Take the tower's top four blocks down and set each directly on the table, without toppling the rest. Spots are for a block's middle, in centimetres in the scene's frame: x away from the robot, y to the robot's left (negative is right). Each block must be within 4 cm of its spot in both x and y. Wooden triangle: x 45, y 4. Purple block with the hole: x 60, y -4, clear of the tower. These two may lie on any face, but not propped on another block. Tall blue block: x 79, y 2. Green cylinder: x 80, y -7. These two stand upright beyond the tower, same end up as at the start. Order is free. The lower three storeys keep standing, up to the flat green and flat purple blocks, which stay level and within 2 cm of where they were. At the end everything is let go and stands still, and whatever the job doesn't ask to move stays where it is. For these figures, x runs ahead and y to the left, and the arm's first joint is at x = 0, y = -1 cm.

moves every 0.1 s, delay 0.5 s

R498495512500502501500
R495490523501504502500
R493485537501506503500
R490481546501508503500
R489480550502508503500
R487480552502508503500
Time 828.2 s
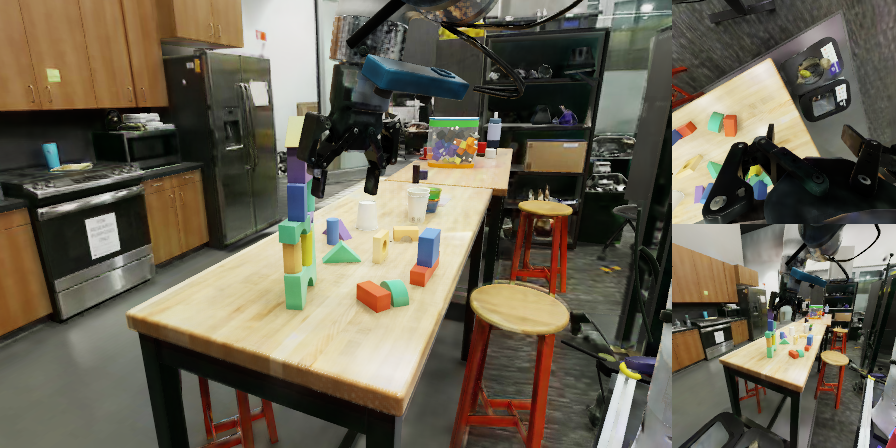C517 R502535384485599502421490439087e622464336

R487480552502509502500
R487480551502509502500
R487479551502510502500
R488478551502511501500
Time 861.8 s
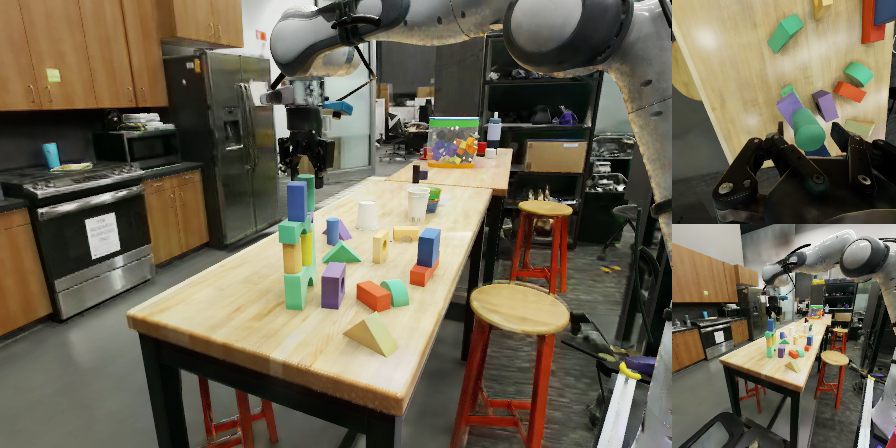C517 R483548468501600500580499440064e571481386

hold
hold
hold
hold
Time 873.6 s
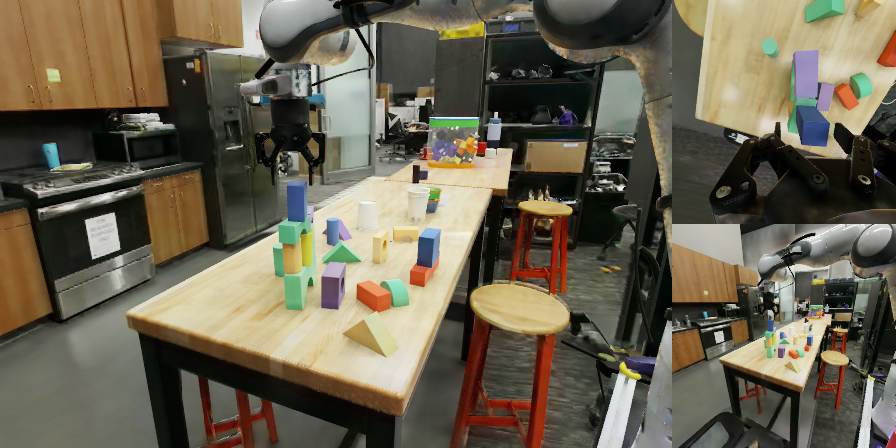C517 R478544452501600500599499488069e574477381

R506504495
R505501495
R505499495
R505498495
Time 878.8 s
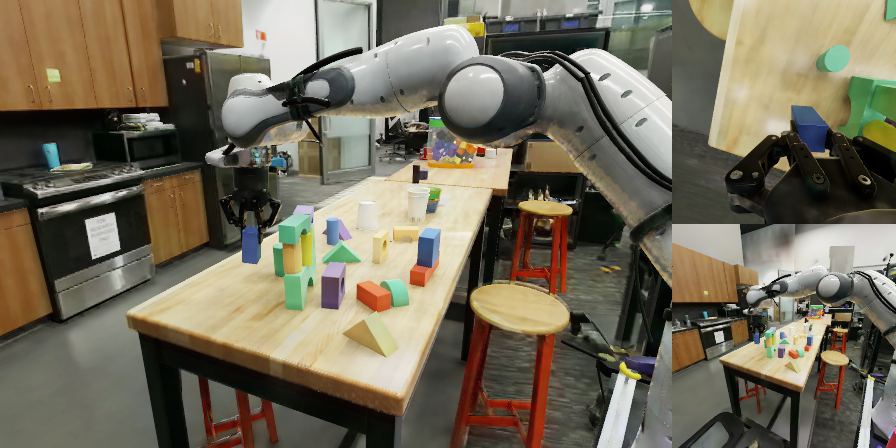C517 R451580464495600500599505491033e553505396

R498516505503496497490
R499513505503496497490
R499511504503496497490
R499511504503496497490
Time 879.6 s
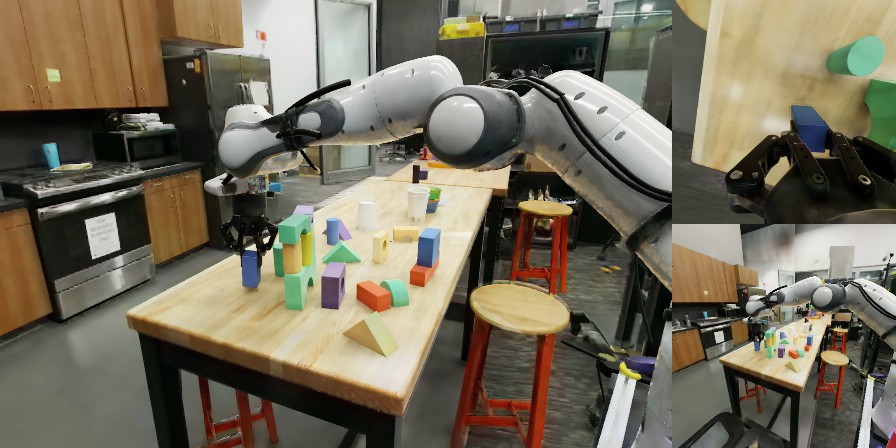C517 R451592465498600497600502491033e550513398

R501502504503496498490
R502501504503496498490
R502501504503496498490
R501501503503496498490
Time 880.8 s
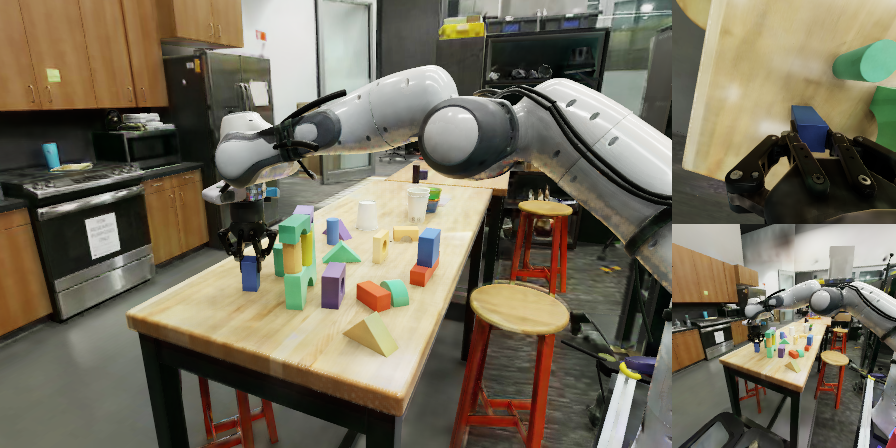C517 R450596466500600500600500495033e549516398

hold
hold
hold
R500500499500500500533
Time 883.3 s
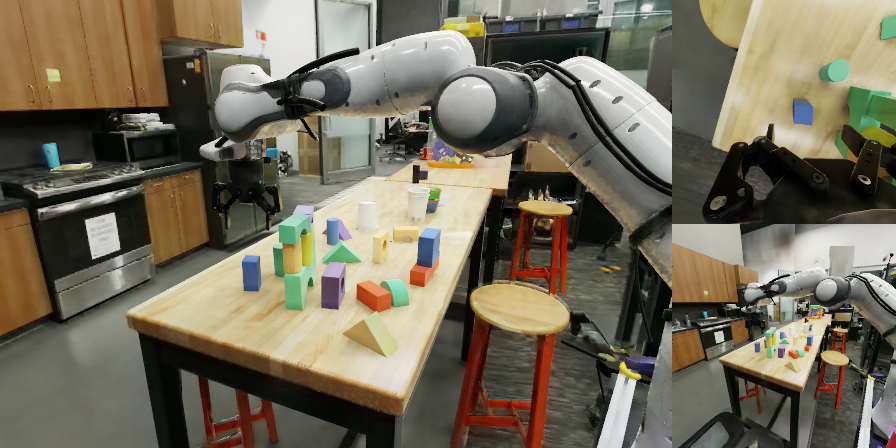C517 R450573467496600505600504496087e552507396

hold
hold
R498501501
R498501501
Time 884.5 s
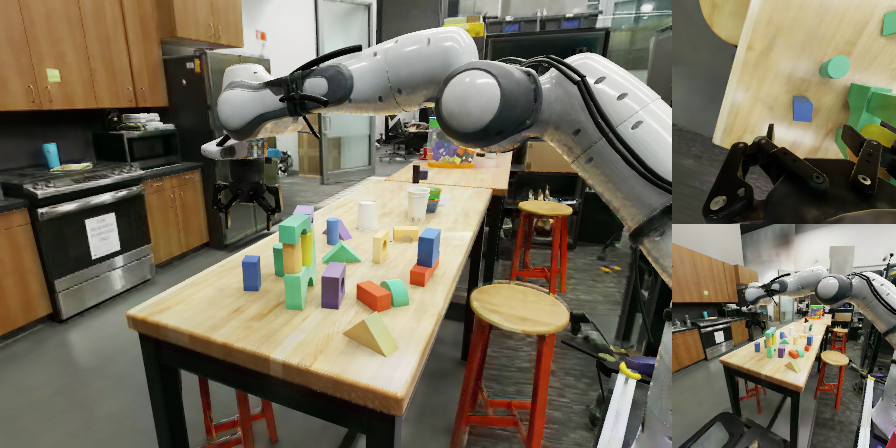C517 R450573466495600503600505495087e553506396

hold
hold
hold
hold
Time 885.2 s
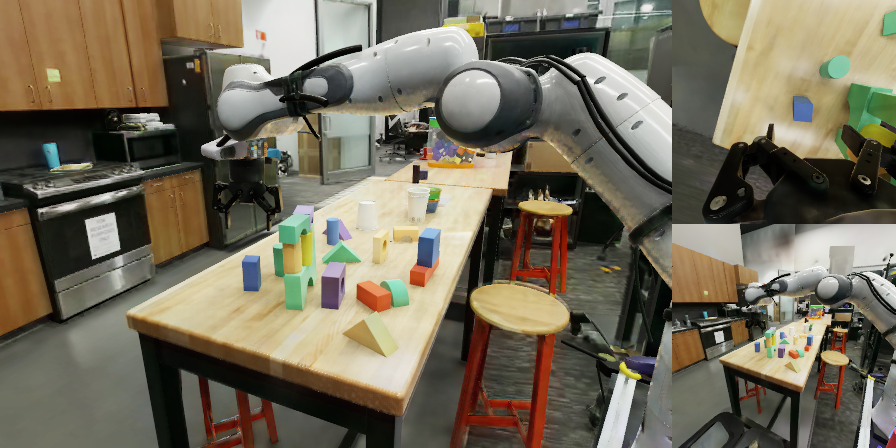C517 R450573466495600503600505495087e553506396

done
